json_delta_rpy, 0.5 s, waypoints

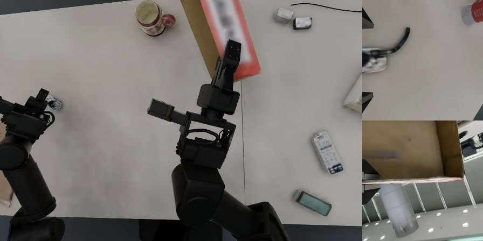R 569 -244 338, 96 -29 5, -15 -32 94, 7. L 499 424 71, 34 51 -79, 84 -55 0, 84. Camera 447 -197 739, -3 13 -99, -2 -99 -13

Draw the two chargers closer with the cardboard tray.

{"right": {"position": {"x": 40.7, "y": -18.0, "z": -24.7}, "rotation": {"roll": -34.4, "pitch": 3.6, "yaw": -6.6}, "grip": 0.00}, "left": {"grip": 0.80}}
